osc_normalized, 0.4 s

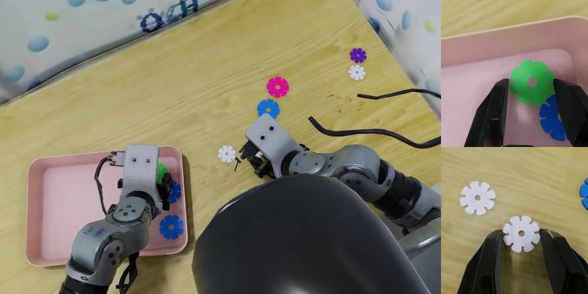R 238 -89 13, 57 24 -78, 38 -92 -1, 30. L 269 95 14, 53 -30 -79, -48 -88 1, 40. Camera 87 48 713, 25 -11 -96, -39 -92 0

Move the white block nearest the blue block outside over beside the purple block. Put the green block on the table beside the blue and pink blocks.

[0.007, 0.006, 0.065, 0.003, -0.008, -0.002, 0.33, 0.010, -0.005, 0.066, 0.009, 0.000, -0.007, 0.08]
